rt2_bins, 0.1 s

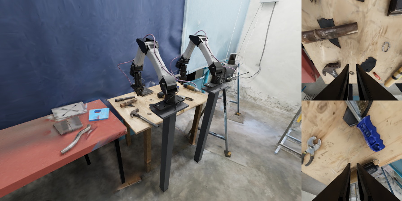R 379 -315 83, 0 -1 -100, 83 -56 1, 13. L 402 197 104, -4 1 -100, -3 -100 0, 15. Camera -487 746 646, 69 -52 -50, -60 -80 0

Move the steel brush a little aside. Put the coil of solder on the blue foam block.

0 132 130 128 129 128 137 216 128 117 128 128 128 129 209
